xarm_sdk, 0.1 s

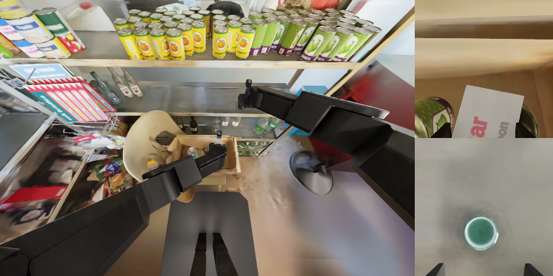R 723 -190 -256, 45 0 -90, 2 -100 1, 50. L 528 -40 -433, 51 -4 -86, -9 -100 -1, 40. Base. Camera 217 25 244, 49 0 -87, 1 -100 1
right.set_servo_cartesian([723.3, -190.3, -255.9, 179.1, -26.4, 1.5])
right.set_gripper_position(428)
left.set_servo_cartesian([527.9, -39.8, -432.9, -179.1, -30.5, -5.7])
left.set_gripper_position(343)
base.move(0.0, 0.0, 0.0)

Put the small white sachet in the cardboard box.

right.set_servo_cartesian([723.4, -190.6, -256.0, 179.1, -26.4, 1.4])
right.set_gripper_position(429)
left.set_servo_cartesian([524.4, -39.4, -436.0, -179.1, -30.2, -5.7])
left.set_gripper_position(302)
